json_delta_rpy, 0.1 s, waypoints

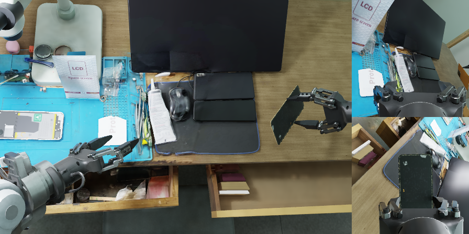R 390 -228 118, 27 61 -75, 64 47 61, 73. L 319 195 133, 54 -71 -45, -27 -65 71, 89. Camera 143 189 846, 30 -15 -94, -5 -99 14

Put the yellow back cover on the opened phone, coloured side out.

{"right": {"position": {"x": -9.2, "y": 51.9, "z": 12.8}, "rotation": {"roll": 8.5, "pitch": -8.0, "yaw": 6.9}, "grip": 0.73}, "left": {"position": {"x": 6.7, "y": -37.3, "z": 9.3}, "rotation": {"roll": -10.6, "pitch": 4.1, "yaw": -2.9}}}
